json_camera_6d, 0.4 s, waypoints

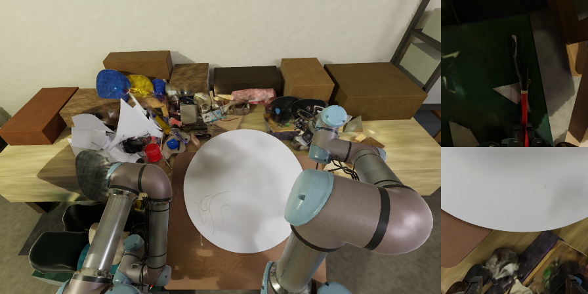R 389 -55 1054, 3 16 99, -69 -71 13, 87. L -327 657 1165, 18 78 60, 90 11 -42, 6. Camera 1304, -3 -70 -72
{"right": {"position": [0.389, -0.055, 1.054], "rotation": [-0.719, 0.689, -0.089, -0.694, -0.708, 0.131], "gripper": 0.087}, "left": {"position": [-0.327, 0.657, 1.165], "rotation": [0.392, -0.615, 0.685, 0.902, 0.110, -0.418], "gripper": 0.006}}

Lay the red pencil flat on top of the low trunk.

{"right": {"position": [0.389, -0.055, 1.054], "rotation": [-0.719, 0.690, -0.088, -0.695, -0.707, 0.131], "gripper": 0.088}, "left": {"position": [-0.327, 0.661, 1.167], "rotation": [0.392, -0.613, 0.686, 0.902, 0.109, -0.418], "gripper": 0.000}}
